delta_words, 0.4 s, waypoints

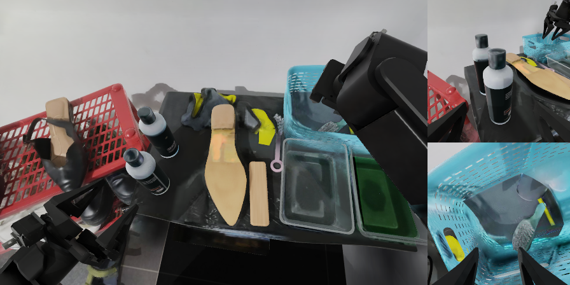R 209 378 274, 1 94 33, 85 17 -50, 46. L -200 358 81, 54 18 82, 84 2 -55, 81. Camera 480, -7 89 45, 100 8 0

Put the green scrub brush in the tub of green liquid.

R right 62 down 5 near 2 tipnear 11 cw 21 tipright 3 open 1 L right 0 open 1
